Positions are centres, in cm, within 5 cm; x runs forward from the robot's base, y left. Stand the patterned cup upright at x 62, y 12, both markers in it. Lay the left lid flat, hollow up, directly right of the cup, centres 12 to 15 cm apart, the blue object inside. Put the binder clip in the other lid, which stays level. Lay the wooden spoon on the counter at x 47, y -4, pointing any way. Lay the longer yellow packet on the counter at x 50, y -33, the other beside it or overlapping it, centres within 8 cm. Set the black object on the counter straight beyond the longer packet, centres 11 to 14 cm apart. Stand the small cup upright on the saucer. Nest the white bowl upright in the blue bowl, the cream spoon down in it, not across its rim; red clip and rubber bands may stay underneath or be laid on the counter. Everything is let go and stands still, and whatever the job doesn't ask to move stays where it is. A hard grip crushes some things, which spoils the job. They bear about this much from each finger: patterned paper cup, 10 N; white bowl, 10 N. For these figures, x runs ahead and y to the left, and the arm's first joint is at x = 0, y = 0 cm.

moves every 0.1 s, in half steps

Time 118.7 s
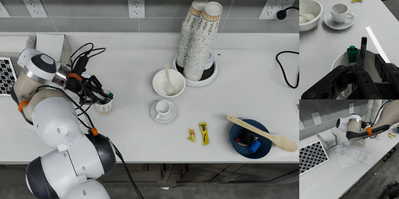C562 R457737374579557479475500403026e453662288

hold
hold
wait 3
R487478501503504510500
R475456504506508522500
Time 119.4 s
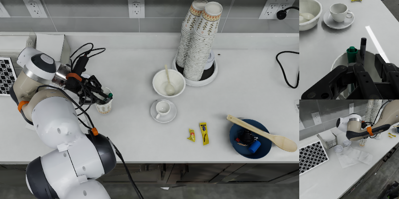C562 R456736373578559479474500403026e454661288

R458446504512514531500
R444442506517520535500
R436462503522530531500
R434486499524538525500
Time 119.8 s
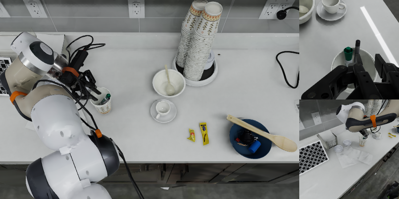C562 R448728373565572477465501406026e456657286

R431510496526544522500
R428524497526546519500
R427528501526548519500
R426524506526548519500
